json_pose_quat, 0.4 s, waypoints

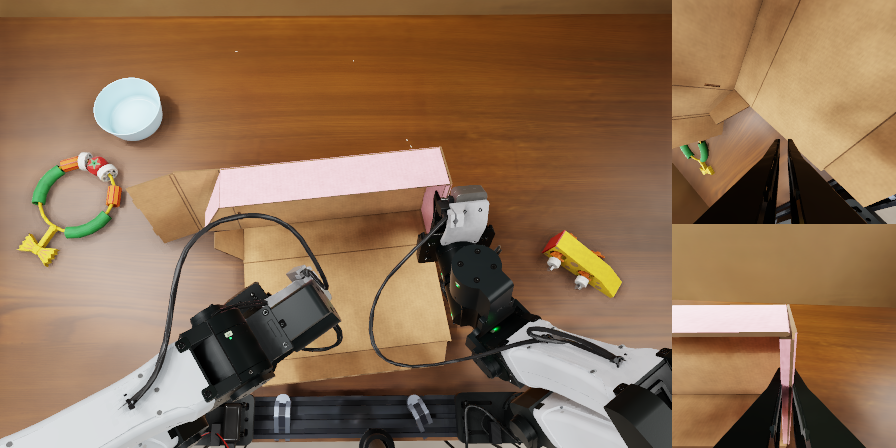R 315 -133 126, 95 9 -29, 10 -100 0, 9. L 151 133 102, 38 8 -92, -74 -58 -35, 10. Camera 65 30 788, 30 0 -95, -1 -100 0
{"right": {"position": [0.315, -0.133, 0.126], "rotation": [0.030, -0.803, -0.038, -0.594], "gripper": 0.009}, "left": {"position": [0.151, 0.133, 0.102], "rotation": [0.122, -0.875, 0.444, -0.153], "gripper": 0.010}}

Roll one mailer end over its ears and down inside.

{"right": {"position": [0.325, -0.136, 0.126], "rotation": [0.009, -0.878, -0.027, -0.479], "gripper": 0.000}, "left": {"position": [0.149, 0.134, 0.103], "rotation": [0.035, -0.933, 0.348, -0.077], "gripper": 0.000}}
